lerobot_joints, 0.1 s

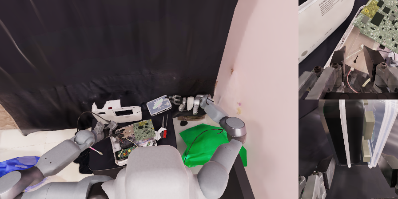R joints 5 47 -76 49 -50 44 54, 614 -144 114, 29 94 -19, -5 21 98, 58. L joints 100 6 -39 -122 -75 18 13, 393 187 128, 41 -59 -70, -73 -67 13, 26. Camera -2 15 1212, 49 -2 -87, -6 -100 -1
{"right_j1.pos": 5.2, "right_j2.pos": 47.3, "right_j3.pos": -76.3, "right_j4.pos": 48.6, "right_j5.pos": -50.3, "right_j6.pos": 44.4, "right_j7.pos": 54.0, "right_grip.pos": 58, "left_j1.pos": 100.5, "left_j2.pos": 5.7, "left_j3.pos": -38.5, "left_j4.pos": -122.2, "left_j5.pos": -74.9, "left_j6.pos": 17.8, "left_j7.pos": 12.7, "left_grip.pos": 26}

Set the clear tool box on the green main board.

{"right_j1.pos": 6.2, "right_j2.pos": 39.5, "right_j3.pos": -75.1, "right_j4.pos": 60.5, "right_j5.pos": -45.7, "right_j6.pos": 43.6, "right_j7.pos": 51.7, "right_grip.pos": 39, "left_j1.pos": 98.8, "left_j2.pos": 13.2, "left_j3.pos": -38.5, "left_j4.pos": -120.6, "left_j5.pos": -61.8, "left_j6.pos": 15.5, "left_j7.pos": 19.9, "left_grip.pos": 24}
